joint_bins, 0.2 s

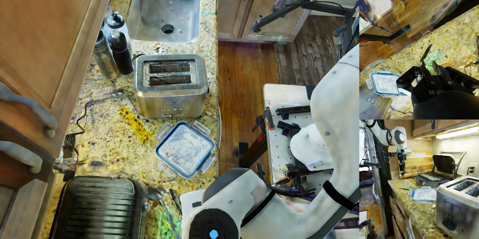R joints -2 10 42 -119 -9 127 73, 444 355 151, -1 0 -100, 49 87 -1, 31. Camera 494 360 850, 3 -45 -89, -100 -8 0

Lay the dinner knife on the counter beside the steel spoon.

done
